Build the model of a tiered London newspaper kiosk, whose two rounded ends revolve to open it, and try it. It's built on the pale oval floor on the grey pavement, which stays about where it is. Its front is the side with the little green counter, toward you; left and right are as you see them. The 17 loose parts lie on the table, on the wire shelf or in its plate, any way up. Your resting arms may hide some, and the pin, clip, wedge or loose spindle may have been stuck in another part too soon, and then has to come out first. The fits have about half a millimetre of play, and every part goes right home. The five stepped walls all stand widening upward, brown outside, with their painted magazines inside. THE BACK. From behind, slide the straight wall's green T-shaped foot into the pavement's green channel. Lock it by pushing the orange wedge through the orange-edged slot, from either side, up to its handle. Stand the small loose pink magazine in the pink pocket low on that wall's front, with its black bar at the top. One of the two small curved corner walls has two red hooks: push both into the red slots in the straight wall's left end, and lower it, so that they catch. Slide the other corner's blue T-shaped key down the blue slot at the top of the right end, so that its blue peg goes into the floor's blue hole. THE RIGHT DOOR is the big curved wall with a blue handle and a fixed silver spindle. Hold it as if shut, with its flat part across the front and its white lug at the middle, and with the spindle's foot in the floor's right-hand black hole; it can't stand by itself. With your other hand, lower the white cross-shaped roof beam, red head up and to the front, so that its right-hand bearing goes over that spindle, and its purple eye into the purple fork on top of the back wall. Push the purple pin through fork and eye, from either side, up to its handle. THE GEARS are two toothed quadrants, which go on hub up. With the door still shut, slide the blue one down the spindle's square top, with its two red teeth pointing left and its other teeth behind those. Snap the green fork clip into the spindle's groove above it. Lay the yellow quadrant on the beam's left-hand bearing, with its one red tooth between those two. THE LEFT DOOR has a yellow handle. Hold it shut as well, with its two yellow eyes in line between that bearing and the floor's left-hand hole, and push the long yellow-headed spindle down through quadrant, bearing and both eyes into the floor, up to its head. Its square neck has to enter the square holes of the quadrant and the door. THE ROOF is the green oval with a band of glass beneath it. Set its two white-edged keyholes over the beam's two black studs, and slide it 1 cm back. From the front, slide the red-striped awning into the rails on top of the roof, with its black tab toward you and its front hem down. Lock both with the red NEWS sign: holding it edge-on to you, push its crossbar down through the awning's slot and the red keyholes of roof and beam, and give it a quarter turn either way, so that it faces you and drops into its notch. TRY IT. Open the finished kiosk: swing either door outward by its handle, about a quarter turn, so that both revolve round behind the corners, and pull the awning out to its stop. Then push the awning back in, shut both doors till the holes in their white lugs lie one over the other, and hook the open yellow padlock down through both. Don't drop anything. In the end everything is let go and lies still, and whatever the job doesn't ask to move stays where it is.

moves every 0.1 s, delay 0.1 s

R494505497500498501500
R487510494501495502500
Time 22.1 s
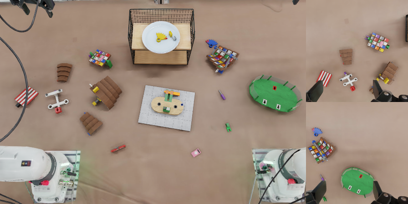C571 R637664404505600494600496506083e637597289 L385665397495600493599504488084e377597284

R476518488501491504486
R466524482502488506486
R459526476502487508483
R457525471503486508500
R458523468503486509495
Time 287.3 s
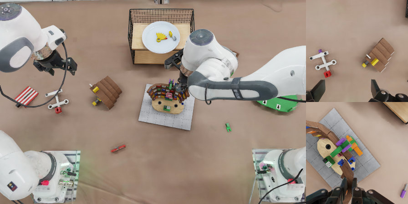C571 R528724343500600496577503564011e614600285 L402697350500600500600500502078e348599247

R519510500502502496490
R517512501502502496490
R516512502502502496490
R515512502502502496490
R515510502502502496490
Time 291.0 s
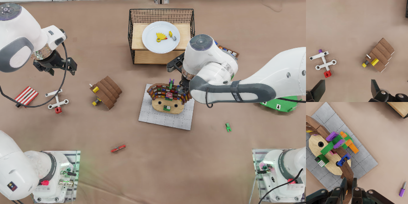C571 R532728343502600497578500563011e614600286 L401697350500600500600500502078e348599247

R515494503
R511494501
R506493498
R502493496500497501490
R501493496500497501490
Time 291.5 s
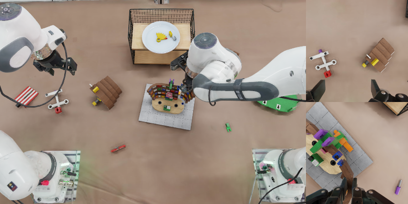C571 R535729345503600497579499561011e615599285 L401697350500600500600500502078e348599247

R501493496500497501490
R501493496499497501490
R501495496
R500497496
R499499496
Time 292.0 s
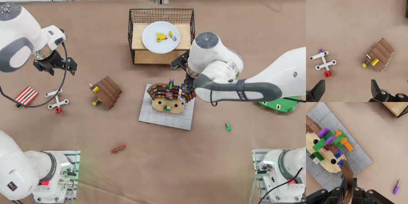C571 R536727345503600498577499564011e616599284 L401697350500600500600500502078e348599247

R498501497
R498501498
R498501498
R498501499
R498501500
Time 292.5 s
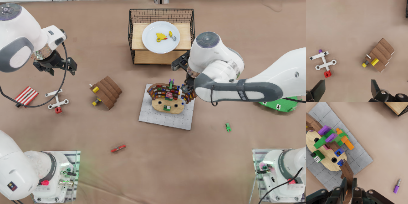C571 R536726344503600496577500564011e616599284 L401697350500600500600500502078e348599247

R498501500
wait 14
R498503502
R497504502501501500490
R496507502
R494509503502503500490
R492509504502503500490
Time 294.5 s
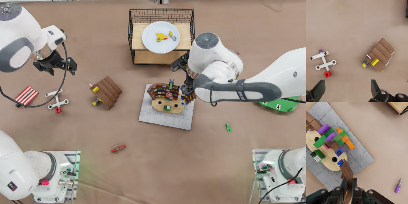C571 R536728343503600496577501564011e615599285 L401697350500600500600500502078e348599247

R491508505502503500490
R491505506502502500490
R491503506503502500490
R492501506503502500490
R493501505503502500490
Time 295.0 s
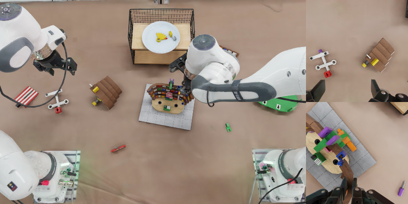C571 R534730343502600496578501563011e614600286 L401697350500600500600500502078e348599247

R495500505503502500490
R497500505503502499490
R498500505
R498501506
R499501506
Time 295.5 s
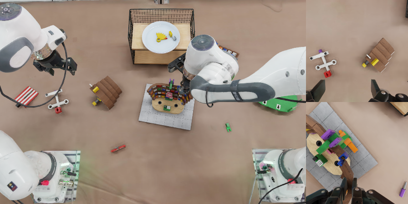C571 R533730343502600496578501562011e613600286 L401697350500600500600500502078e348599247

R499501505
R499501504
R500500502
hold
hold
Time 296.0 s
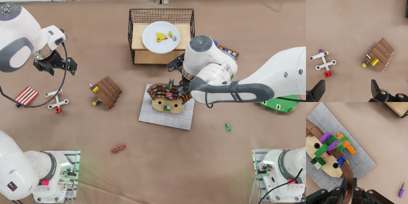C571 R532730344503600498579499562011e613600287 L401697350500600500600500502078e348599247

hold
hold
R500499499499499501490
R499499499
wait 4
R499500499
R500501499
R500502499
R500503499
R500504499
R500505498
R500506498
R500506498
R500506499
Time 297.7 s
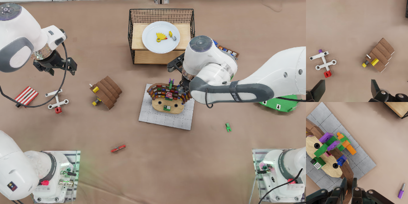C571 R532731345503600498578499562011e613601287 L401697350500600500600500502078e348599247

R500505499
R500504499
R500504499
R500504498
R500504498
R500504498
R500504498
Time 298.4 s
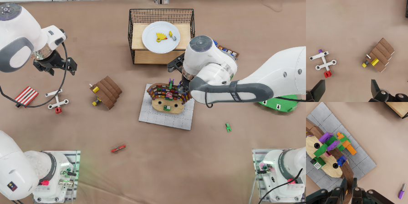C571 R532731345503600498578499563011e612601287 L401697350500600500600500502078e348599247

R500504498
R500503498
R500501498
R500499498
R500496497
R500495497
R500494497
R500494497
R500494497
R500494497
R500494497
R500495497
R500496497
R500497497
R500498497
R500499497
R500500497
R500501497
R500502497
R500503497
R500503497
R500503497
R500503497
R500503497
R500503497
R500503498
R500503498
R500503498
R500503498
R500502498
hold
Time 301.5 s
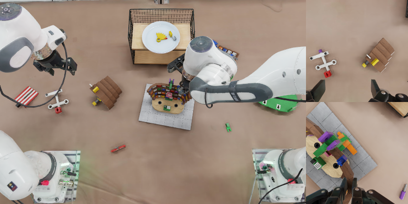C571 R532732344502600497578500562011e612601287 L401697350500600500600500502078e348599247

R500497499
R500496499
R500496499
R500496499
R500496499
R500496499
R501496499
R501496499
R501496499
R501496500
R501497500
R501497500
R501498500
hold
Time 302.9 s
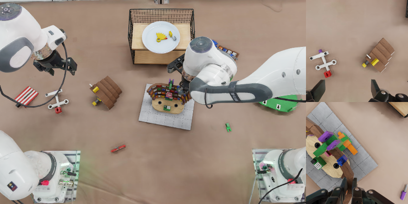C571 R532732344502600497578500562011e612601287 L401697350500600500600500502078e348599247

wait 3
R501504500
R501506500
R501509500
R501511500
R501514500
R501516500
R500518500
R500520501
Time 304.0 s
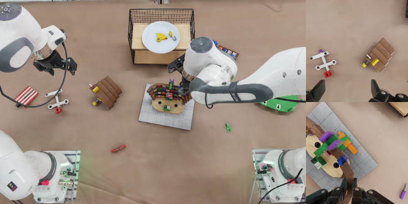C571 R532732344502600497578500563011e612601287 L401697350500600500600500502078e348599247

R500521501
R500523501
R500521501
R500518501
R500516501
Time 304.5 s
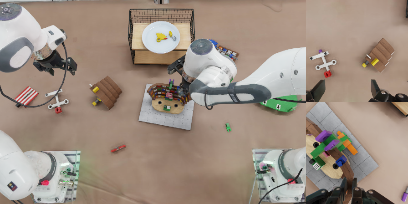C571 R532734344502600497578500562011e612601288 L401697350500600500600500502078e348599247

R500514501
R500514501
R500514501
R500513501
R500500500
hold
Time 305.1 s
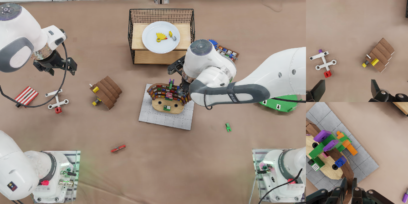C571 R532735344502600497578500562011e611602288 L401697350500600500600500502078e348599247

hold
hold
R500503500
R500507500
R500510500
R500513500
R500513500
R500513500
R500513500
R500513500
R500513500
R500513500
R500513500
R500513500
R500513500
R500513500
R500509500
R500505500
R500503500
R500500500
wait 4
R500500500500500500521
R500500500500500500521
R500500500500500500521
R500500500500500500511
hold
